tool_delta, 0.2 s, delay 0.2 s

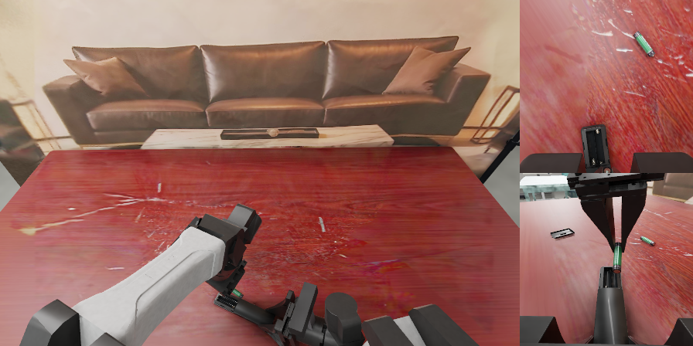R 17 695 240, -88 25 41, 42 -1 91, 33. L -68 629 290, -25 93 27, 52 -11 85, 8. Camera 703, 0 69 73, 100 0 0

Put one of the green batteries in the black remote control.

R485494498500495505487 L490493513503500498492
